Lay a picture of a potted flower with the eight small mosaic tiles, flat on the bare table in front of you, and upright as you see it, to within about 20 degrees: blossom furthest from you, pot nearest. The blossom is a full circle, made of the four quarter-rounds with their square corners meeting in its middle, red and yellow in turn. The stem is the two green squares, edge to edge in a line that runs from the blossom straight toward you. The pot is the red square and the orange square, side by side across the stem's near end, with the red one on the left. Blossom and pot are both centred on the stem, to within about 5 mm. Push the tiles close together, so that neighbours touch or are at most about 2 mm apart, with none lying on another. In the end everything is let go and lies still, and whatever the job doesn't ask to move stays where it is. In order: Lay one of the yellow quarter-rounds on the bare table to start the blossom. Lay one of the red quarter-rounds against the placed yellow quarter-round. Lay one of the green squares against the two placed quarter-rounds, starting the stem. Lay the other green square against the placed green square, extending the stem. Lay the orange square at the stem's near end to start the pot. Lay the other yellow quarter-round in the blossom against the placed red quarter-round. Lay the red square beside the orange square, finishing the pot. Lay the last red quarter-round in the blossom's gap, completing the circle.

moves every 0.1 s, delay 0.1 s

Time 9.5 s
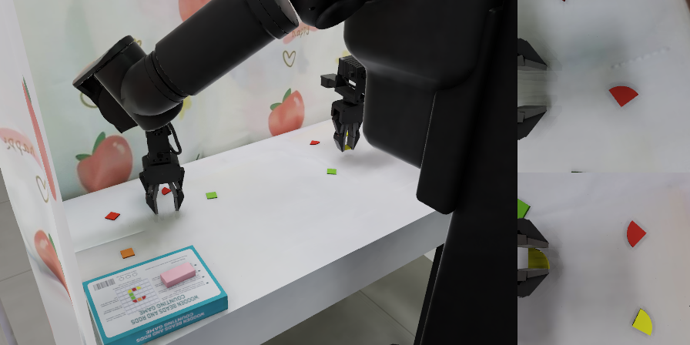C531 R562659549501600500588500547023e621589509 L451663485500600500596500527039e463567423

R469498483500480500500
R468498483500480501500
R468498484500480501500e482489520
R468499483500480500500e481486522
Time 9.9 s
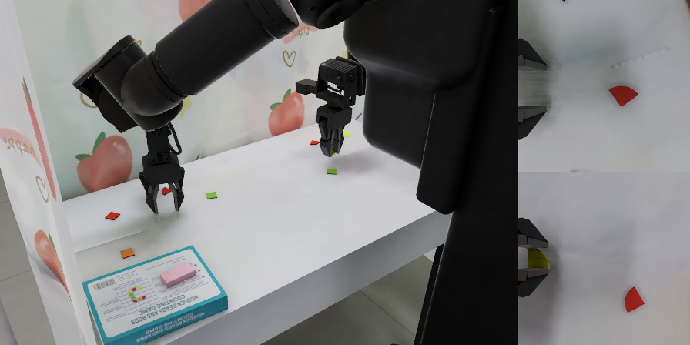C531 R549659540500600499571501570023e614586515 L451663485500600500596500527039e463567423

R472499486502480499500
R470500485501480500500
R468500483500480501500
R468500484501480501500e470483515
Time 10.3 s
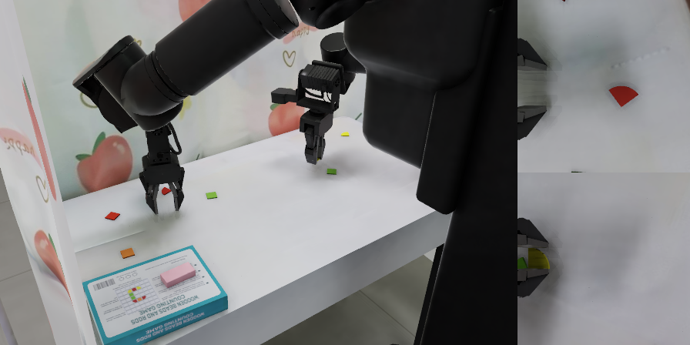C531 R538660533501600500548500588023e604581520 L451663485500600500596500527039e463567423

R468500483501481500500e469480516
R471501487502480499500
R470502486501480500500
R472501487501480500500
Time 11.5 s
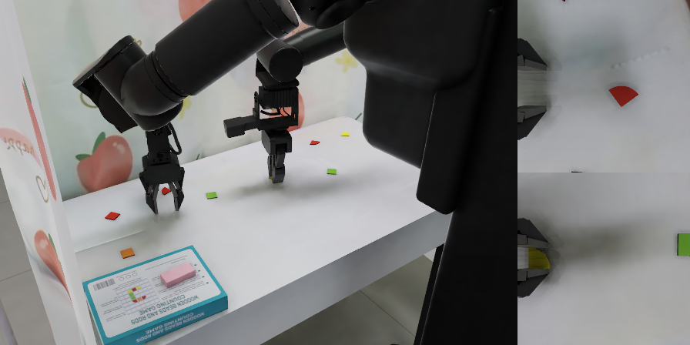C531 R515665518501600499466501594023e575561527 L451663485500600500596500527039e463567423

R495500499501490501500
R494500498501490501500
R494501497501489500500
R494500497500491500500
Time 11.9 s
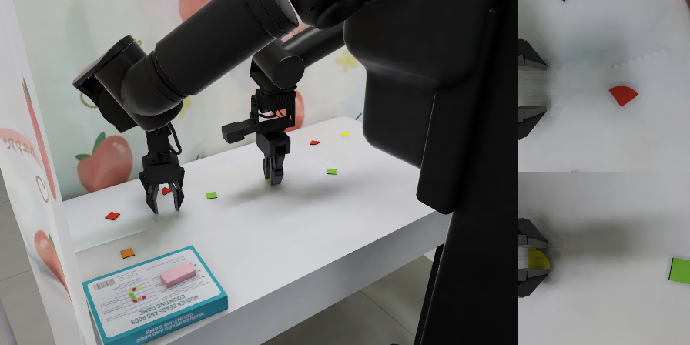C531 R513665517500600500453500588023e572558526 L451663485500600500596500527039e463567423

R495501499500491500500
R494501500501490500500
R496501500501493500500e500504497
R497500500501497500500e503506499
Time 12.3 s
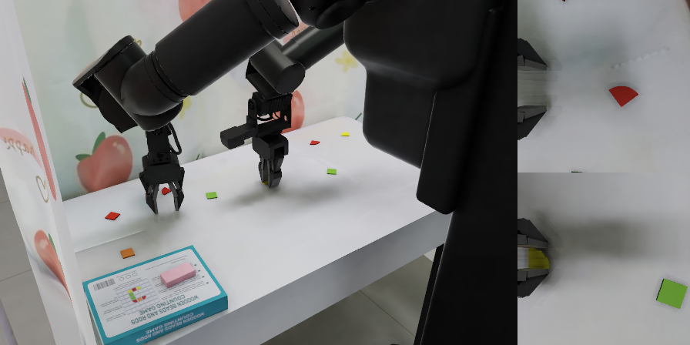C531 R511666518500600501442499582023e570557525 L451663485500600500596500527039e463567423

R500501496
R500500497
R499499499
hold
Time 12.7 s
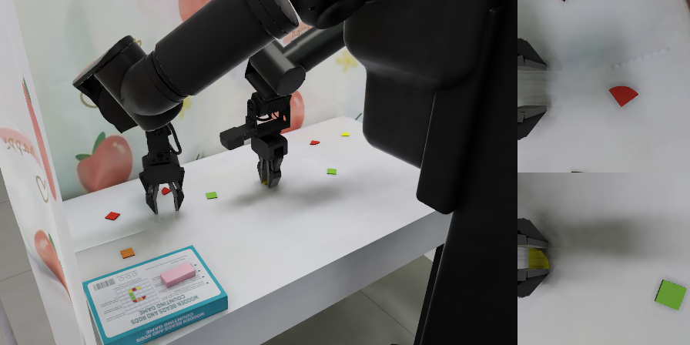C531 R511666517501600501442500582023e570559525 L451663485500600500596500527039e463567423

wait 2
R499501500499501501500
R499503499
R501504500
R500502501
hold
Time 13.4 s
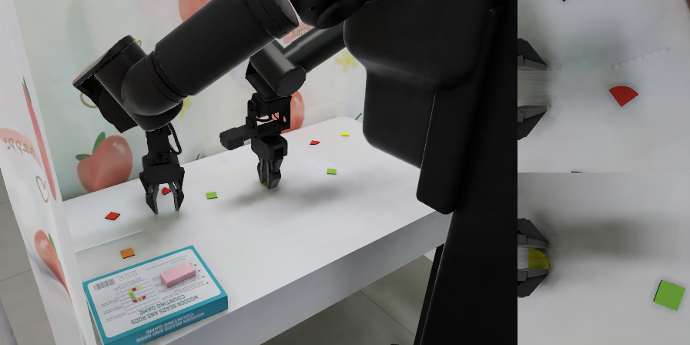C531 R511667516500600500443500582023e571559525 L451663485500600500596500527039e463567423

Re503505499
Re503505499
R501501497
hold
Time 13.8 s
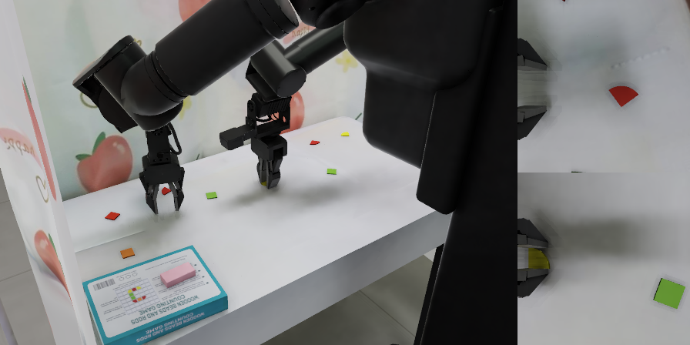C531 R511667516500600499443500582023e571560525 L451663485500600500596500527039e463567423

hold
hold
R500500501500501500514
R501501500500501500514
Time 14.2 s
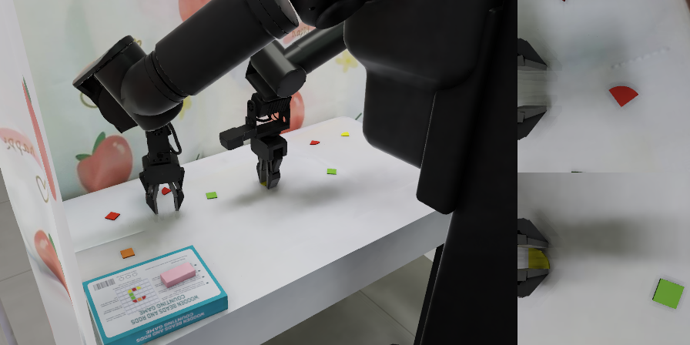C531 R511667516500600500443500582026e571560525 L451663485500600500596500527039e463567423

R501501500500500500510
hold
hold
hold
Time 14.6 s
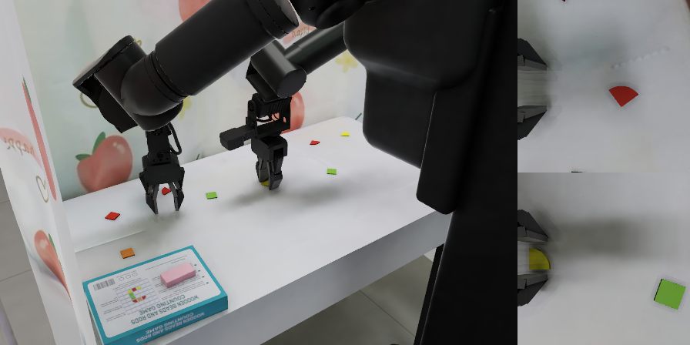C531 R511667517500600500443500582036e572560525 L451663485500600500596500527039e463567423

hold
R501497501
R503495502
R502490503
R500487503
R498491502
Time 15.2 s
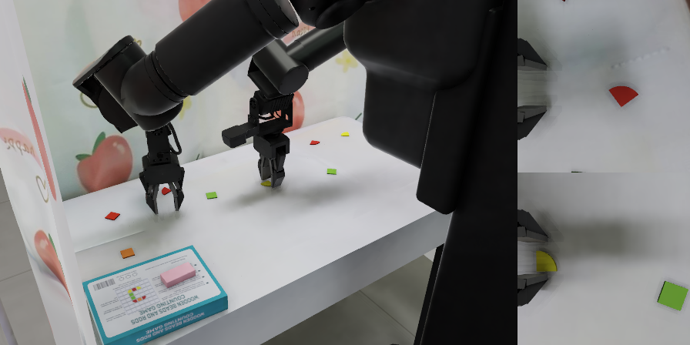C531 R512664517500600499443501582036e573560526 L451663485500600500596500527039e463567423

R499496502e503502501
hold
R501501498
hold
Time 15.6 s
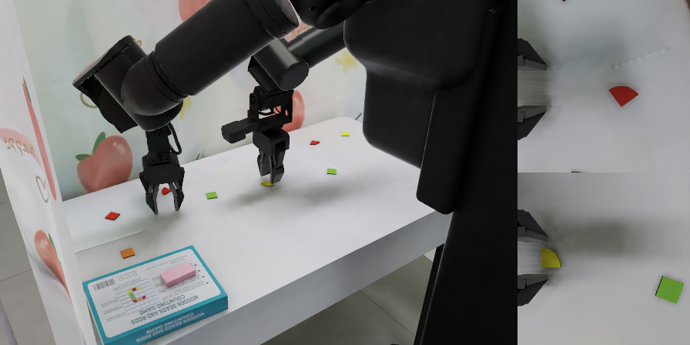C531 R512663517500600500443500582036e574559527 L451663485500600500596500527039e463567423

hold
hold
R503497505500503500500 L501499501
R507493511500506500500 L503498502
R512492520500508500500 L504498503
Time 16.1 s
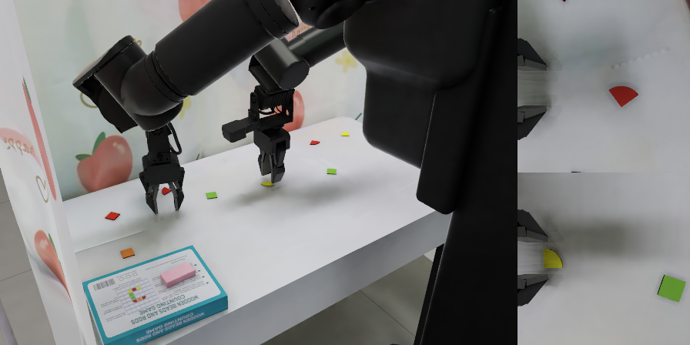C531 R513662519500600500447500585036e576559529 L451663485500600500596500527039e463567424

R514492525500509500500 L505499504
R516493529500510500500 L505500503
R516493529500510501500 L505500503e497494503
R516495529501510501500 L505500502e496493503
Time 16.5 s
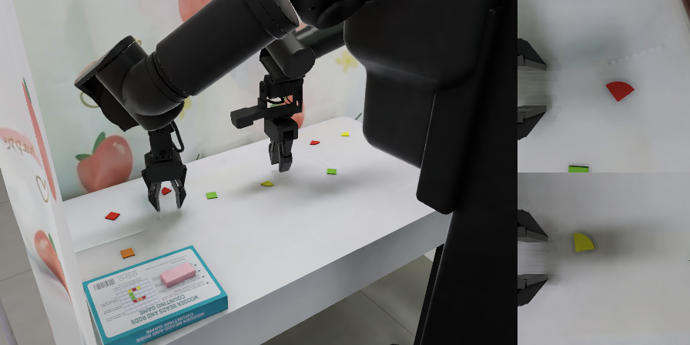C531 R520659530500600499458501591036e582558533 L454663487501600501596499527039e463566424

R516496528501510500500 L499499500
R517498526500510500500 L501499501
R517499528500510500500 L503500502
R518500529500510500500 L504501503
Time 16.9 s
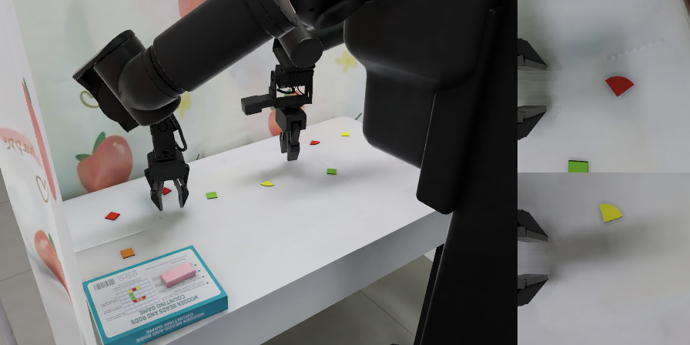C531 R526658541500600500472500596036e589558537 L454662487500600500596500527039e462565425

R517500528500510500500 L504501503
R518501529500511500500 L504500503
R517502529500511500500 L504500503e497495503
R518503529501510500500 L504501502e497495503
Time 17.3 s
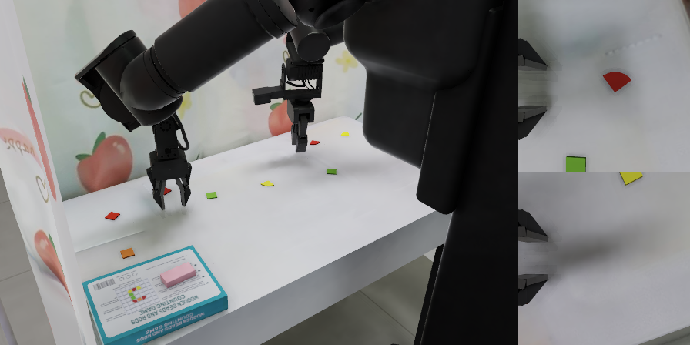C531 R533659552500600500486500599036e595557539 L457662488501600501596499527039e462565426

R517503527500510500500 L499500500
R516504524500510500500 L501500502
R514504522500510500500 L503501502
R511504517500510500500 L504501503
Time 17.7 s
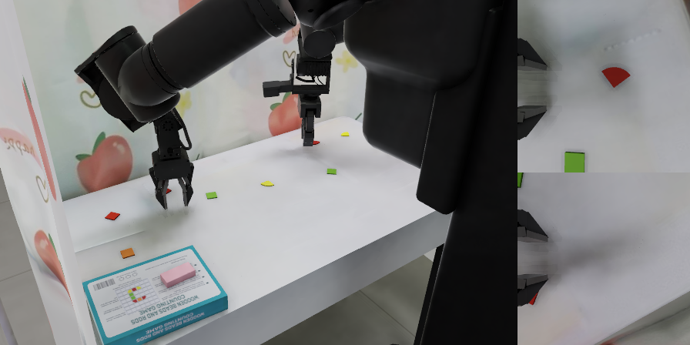C531 R539660562499600500500500600036e598557540 L456662489500600500596500527039e462564427

R509503514500510500500 L504501503
R508503511500510500500 L504501503
R507503510500510499500 L504501502
R506503509500510499500 L504502502
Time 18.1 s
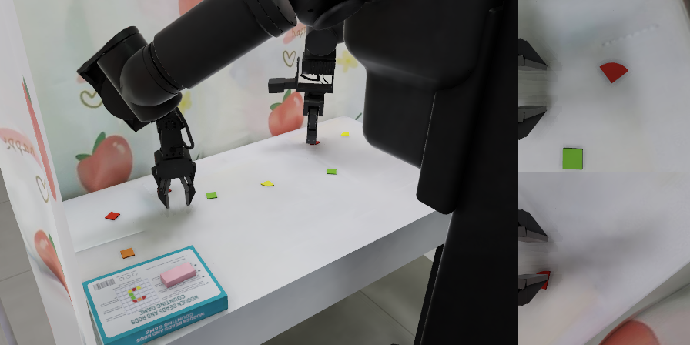C531 R543661567500600500514500599036e598558539 L457663489500600500596500526039e462565427

R504503508500509500500 L503502502e498496503
R504503505500506500500 L502501502e497495502
R503503504500505500500 L498500500
R502502503500505500500 L500500500
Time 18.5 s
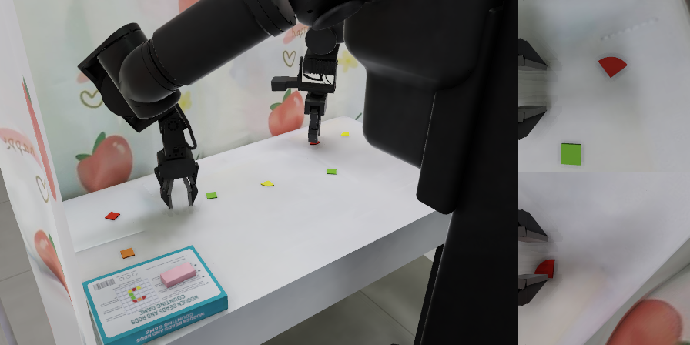C531 R544662570500600500524500597036e597560539 L458663490500600500596500526039e462564428

R503502504500506500500 L501501500
R503502503500505500500
R503503503500504500500 L501501500
R502504504500505500500 L502502501
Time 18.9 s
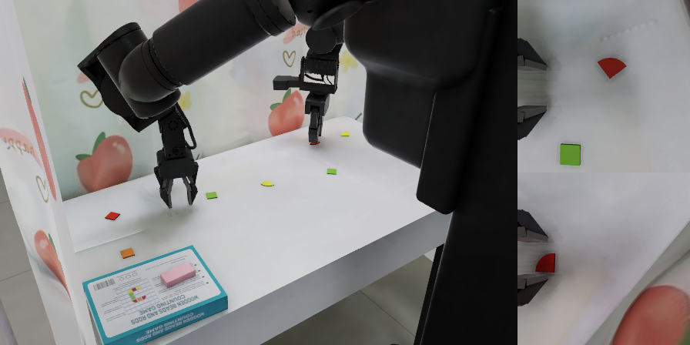C531 R545663571500600500530500595036e597560538 L458663490500600500596500527039e462564428

R501503503500504500500 L502502501
L502501500
hold
hold
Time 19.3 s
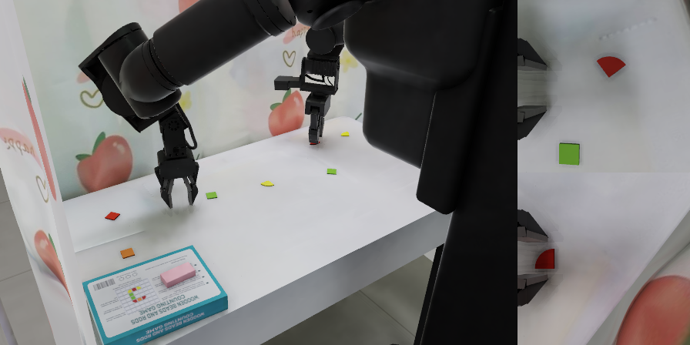C531 R546664572500600500534500594036e596561538 L459663490500600500596500527039e462564429

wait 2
R501503500
R501505500
R502507500
R502505500
R502505499
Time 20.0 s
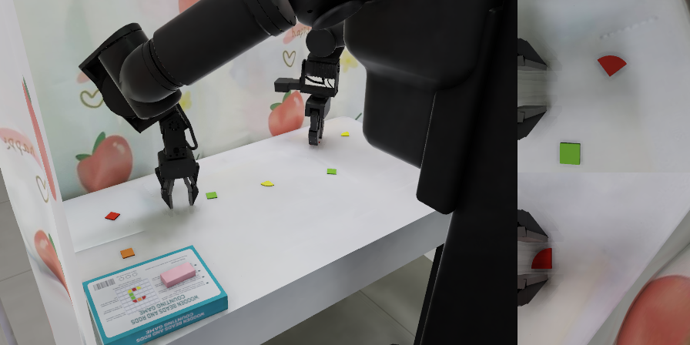C531 R546666572500600500534500594036e596561537 L459663490500600500596500527039e462564428

R501506500500499500500
R501505500
R502502500
hold
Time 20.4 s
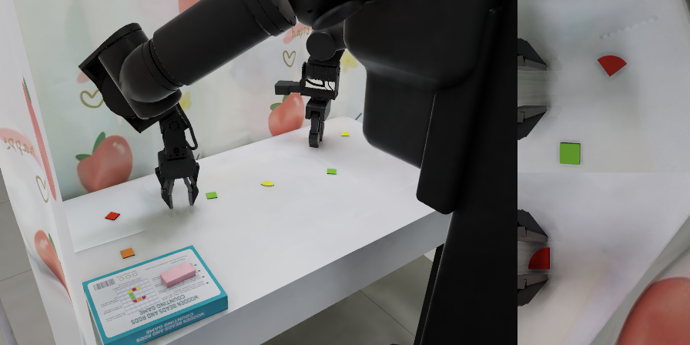C531 R546667572499600500533500594036e595562537 L459663490500600500596500527039e462564428

hold
hold
R501500500500500500483
R501500500500500500483
R500500500500500499488
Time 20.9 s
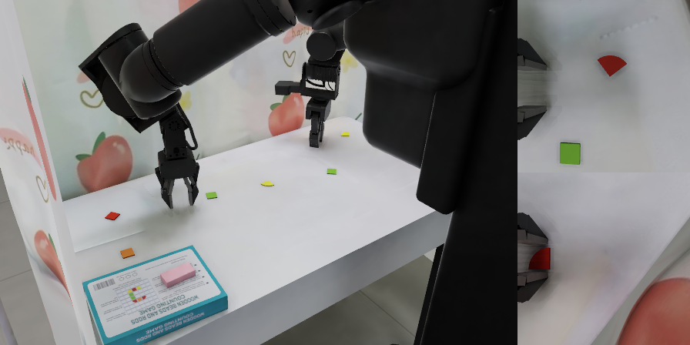C531 R546667572499600500533500594023e595562537 L459663490500600500596500527039e462564428

hold
hold
hold
R500497500500500500507
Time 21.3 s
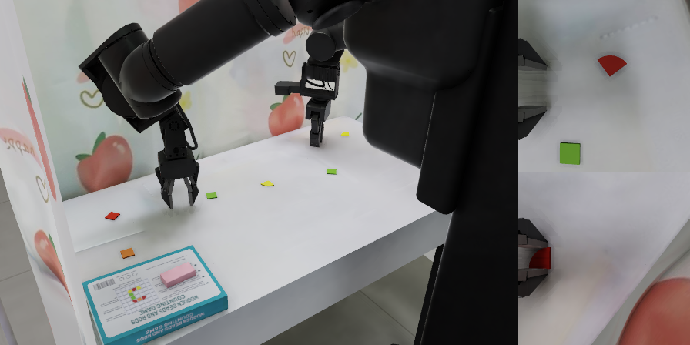C531 R546667572500600500533500594023e595562537 L459663490500600500596500527039e462564428

R500493500
R499490501
R498489502
R498493502
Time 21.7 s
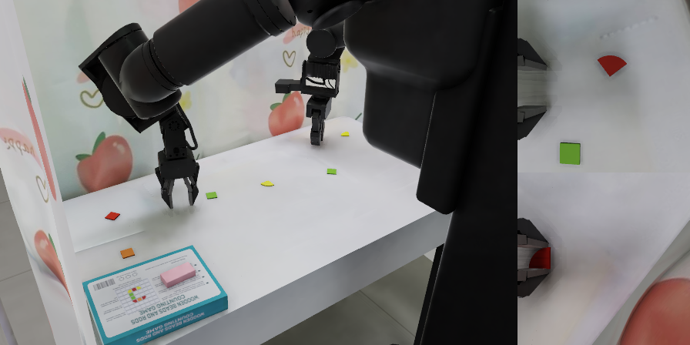C531 R546665572500600500533500594023e596561537 L459663490500600500596500527039e462564428

R499496501
R499498501
hold
hold
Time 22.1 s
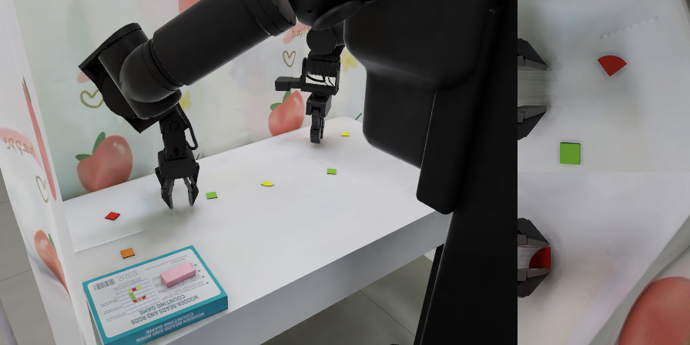C531 R546664572500600500533500594023e597560538 L459663490500600500596500527039e462564428

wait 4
R496496494500495500500
R493493488500490500500
R489491480500486500500
R487491476500485500500
R485493472500484500500
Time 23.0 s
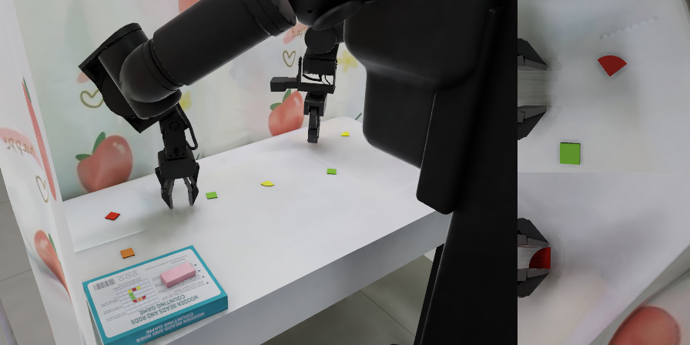C531 R542660564500600500516500599023e598559539 L459663490500600500596500527039e462564428

R485495473500483500500
R485497472500483500500
R484497472501484500500
R483499470500484500500
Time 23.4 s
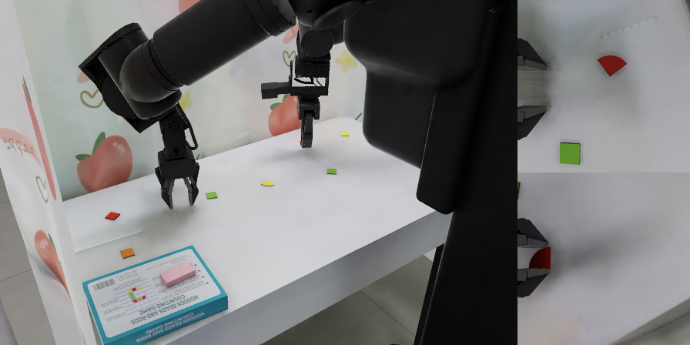C531 R536659553500600500493500600023e596558539 L459663490500600500596500527039e462564428

R484500470500483500500
R484501471500483500500
R484501471500483500500
R484503472500483500500
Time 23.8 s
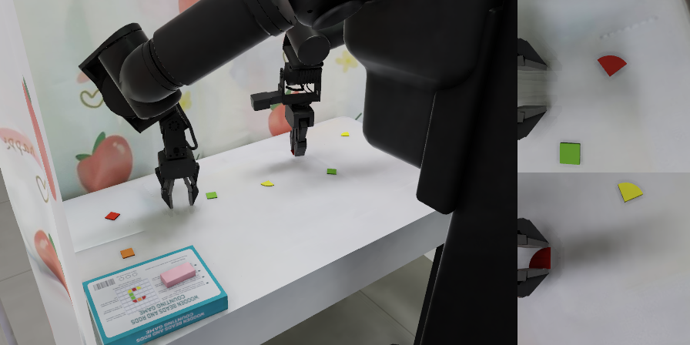C531 R529659542500600500470500595023e591557538 L459663490500600500596500527039e462564428

R484504471500484500500
R486505475500484500500
R487505477500483500500
R492504483501486500500
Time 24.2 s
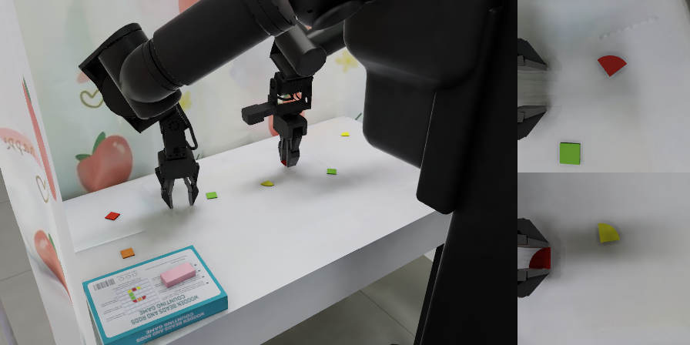C531 R523661531500600500448500586023e585557536 L459663490500600500596500527039e462564428

R493503486500489500500
R495503489500494500500
R495504491
R495505491
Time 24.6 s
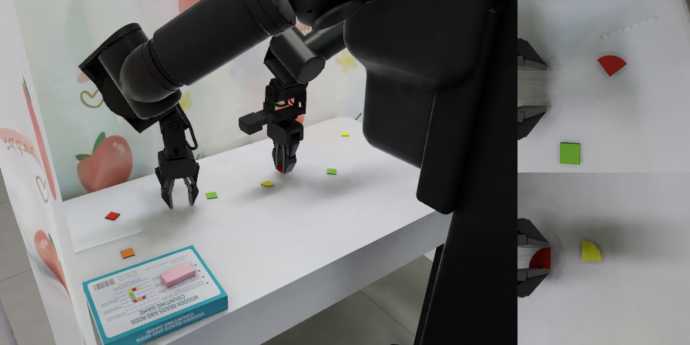C531 R520662527499600500440499580023e582556535 L459663490500600500596500527039e462564428

R496505490
R497503493
R498503494
R498504495e500509494
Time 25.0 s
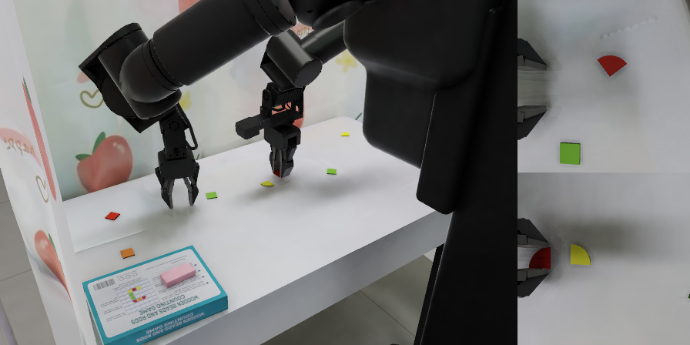C531 R519664524499600500440499580023e580558533 L459663490500600500596500527039e462564428

R498504494e500510494
R500504492
R499504494
R498505495
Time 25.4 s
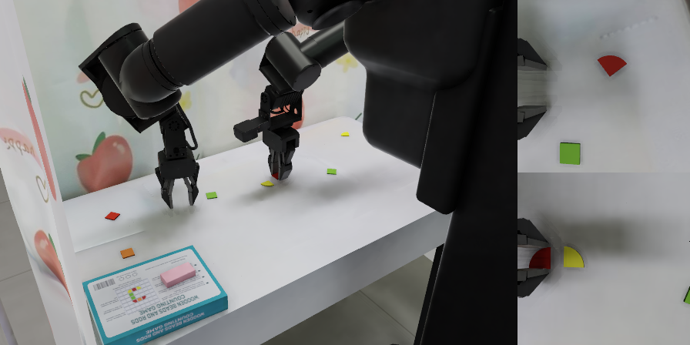C531 R518665522499600500440499580023e580560531 L459663490500600500596500527039e462564428

R499504496
R500502497
hold
hold
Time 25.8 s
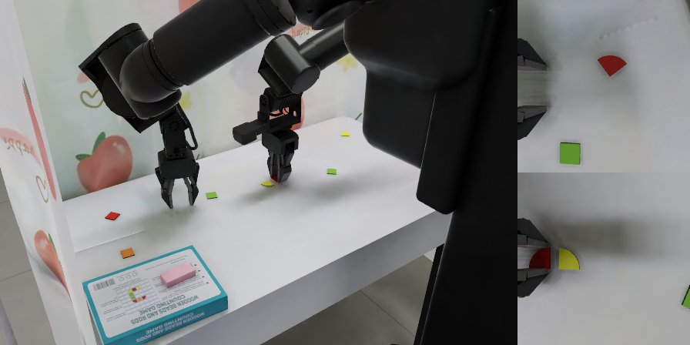C531 R517665521500600500440500580023e579561530 L459663490500600500596500527039e462564428

hold
R499503499
R498505498
R497506497500501499500
R498504497
R498502497
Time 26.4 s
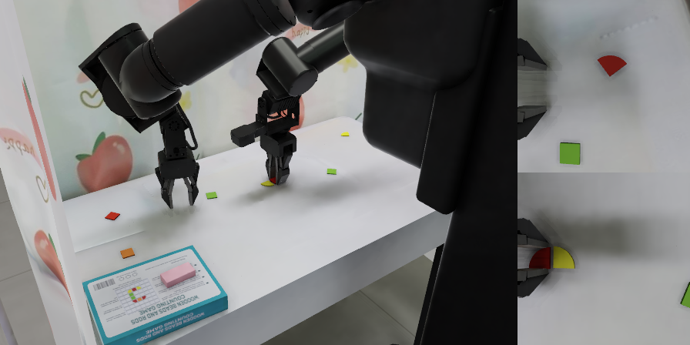C531 R516667521500600500441500580023e578561529 L459663490500600500596500527039e462564428

hold
hold
hold
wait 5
R501500499500500500514
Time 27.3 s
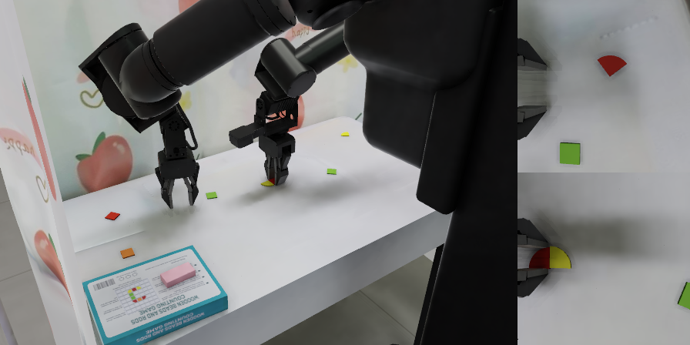C531 R516667521500600500441500580023e577562528 L459663490500600500596500527039e462564428

R501500499500500500514
R500500500500500500510
hold
hold
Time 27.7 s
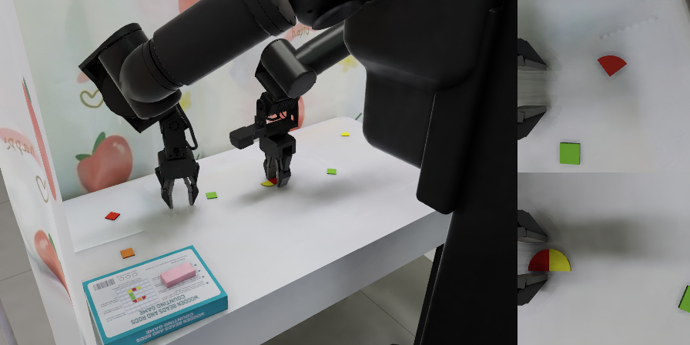C531 R516668520500600500441500580036e578562528 L459663490500600500596500527039e462564428

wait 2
R501497502
R502494502
R502490503
R500488502
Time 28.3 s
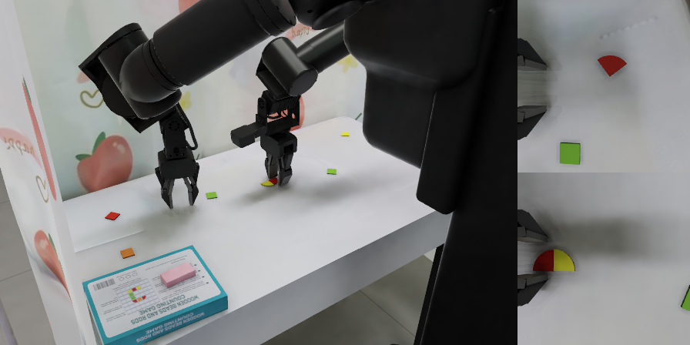C531 R517666520501600500441500580036e578561529 L459663490500600500596500527039e462564428

R499492502
R499497501
hold
hold
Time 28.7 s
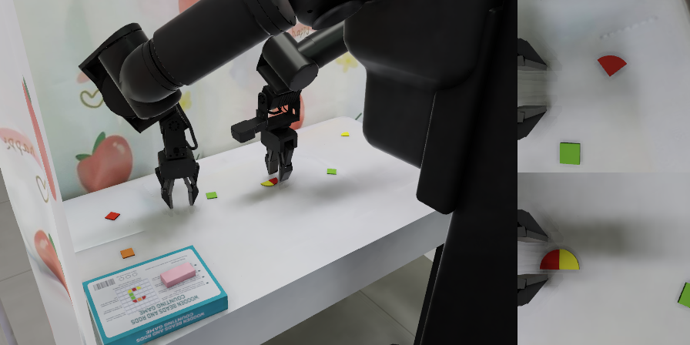C531 R517664521500600500441500580036e579560530 L459663490500600500596500527039e462564429

R503497501500506500500 L502499502
R507495502500511500500 L505497503
R510496500499516500500 L506497504
R512497499498519500500 L506497504
R514498499498520501500 L507498505
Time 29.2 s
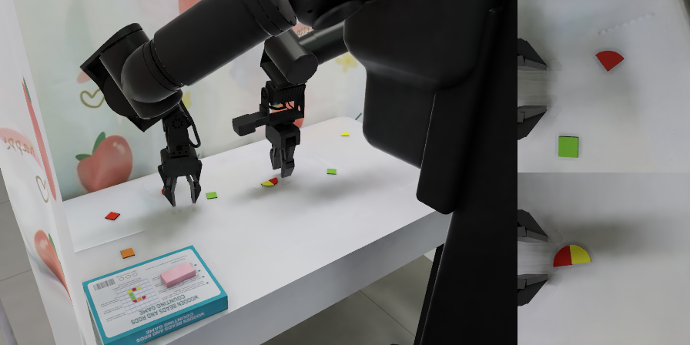C531 R520661523500600501459499591036e584564530 L461662492500600500596500527039e463564429

R517498500499519501500 L508498505
R518499499498519500500 L508499505
R518500499498520500500 L508499505
R518500500498521500500e519516492 L508499505
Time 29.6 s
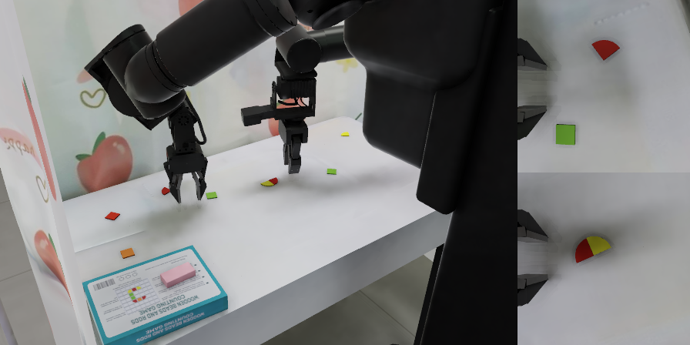C531 R527660525500600502486498599036e592571528 L464662494500600500596500527039e464565431

R519501499497520500500e519510497 L508499505
R519501506499520500500 L507500504
R519503504499521500500 L506500503
R520504501498521500500 L504500503
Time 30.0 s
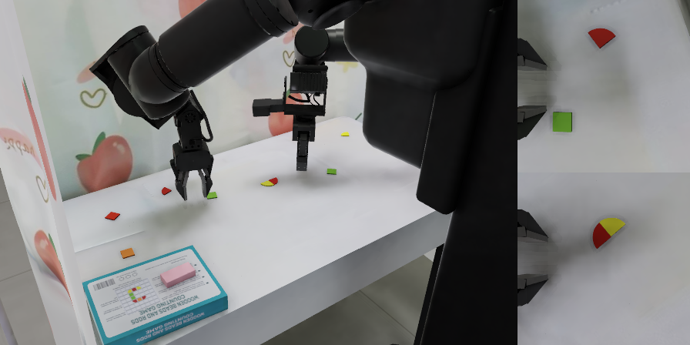C531 R534659527499600502515499599036e600577524 L467661496500600500596500526039e465566432

R521505500498520499500 L504501503
R519505500498520499500e524508494 L504500503
R515505499498521500500e525503500 L504500503e499497503
R517505504500519499500 L504501503e499496504
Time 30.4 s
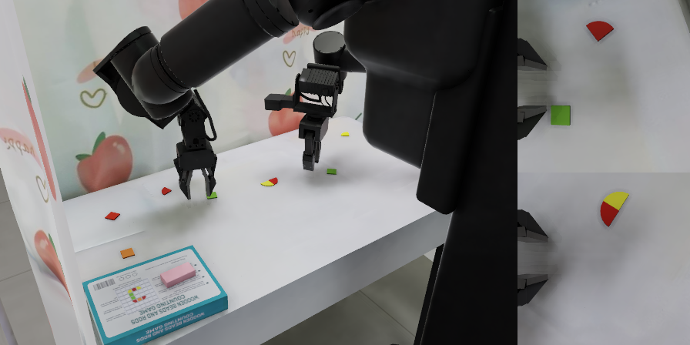C531 R540659528499600500544500590036e608582520 L470662497501600500596499527039e466566433

R515505500499519499500 L501500502
R512505499499519499500 L502500503
R511504499499519500500e521504493 L503500503
R509503498499520500500e521503494 L503501503
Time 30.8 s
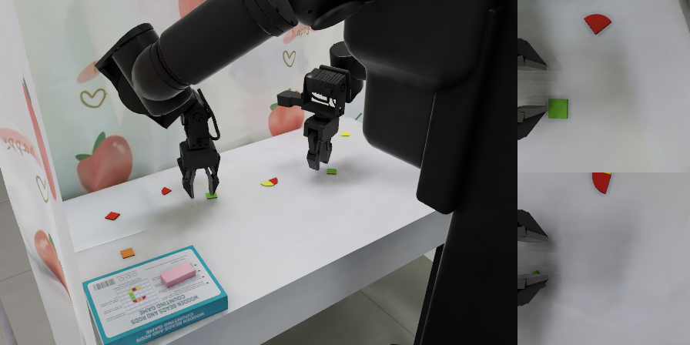C531 R544660529499600499567501574036e616584517 L471662498500600500596500527039e466566434

R510504500500519499500 L503501502
R509504497500519500500 L503501502
R509504498499519500500 L503501502
R509504497499519500500 L504502502
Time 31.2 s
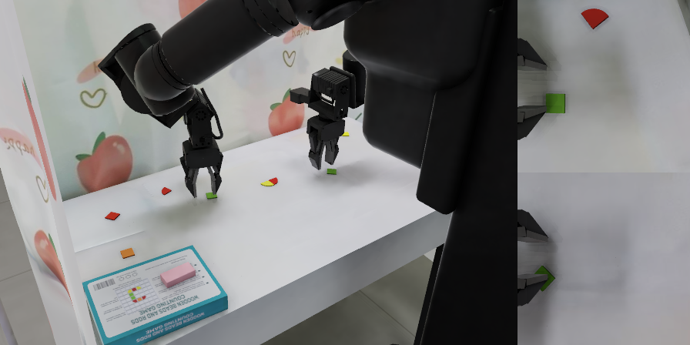C531 R547661530499600500585500552036e623586513 L472662500500600500596500527039e467566435

R508503498499519500500 L504502502
R507504497499519500500e513502491 L504502502
R506504498499520500500e512501493 L503502501
R508504498500519499500 L503503501
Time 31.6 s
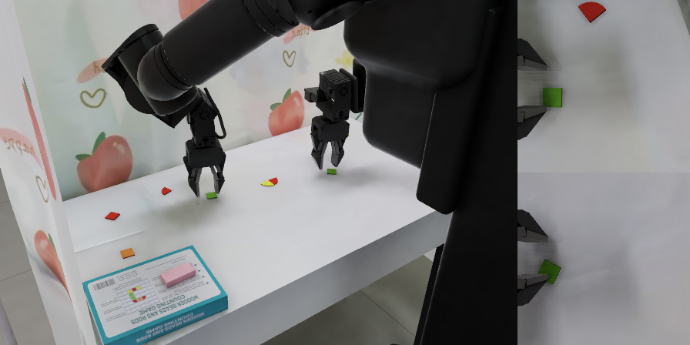C531 R549662531499600500597501525036e628588508 L474662501500600500596500527039e467566436

R508504497499518499500 L503503501
R504503497499510500500 L502502500
R503503498500511500500 L501502500
R503503499500517500500e505502492 L501502500
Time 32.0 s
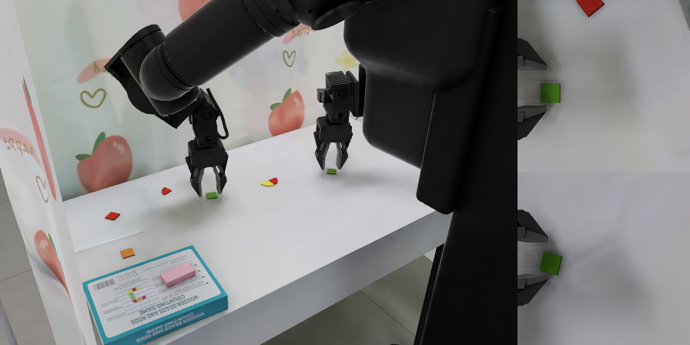C531 R551662531500600500600500505036e630589504 L475663501500600500596500527039e468567437

R504504496499516500500e505501494 L502502500
R504504497500512500500 L501502500
R502503497500506500500 L500502499
R500502497
